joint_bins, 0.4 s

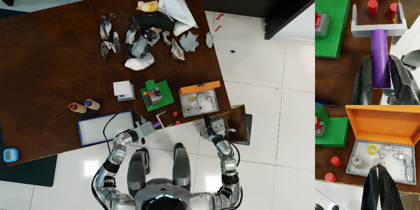R joints 2 -44 -18 -26 45 46 13, 306 -209 123, 84 30 -45, 30 -95 -6, 0. L joints -22 30 -20 -16 -8 43 -46, 278 29 65, 33 -71 -62, -91 -42 0, 20. Camera 261 5 1189, 10 -1 -99, -5 -100 0

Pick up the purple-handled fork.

171 126 130 134 114 50 163 0 128 128 128 128 128 128 128 0
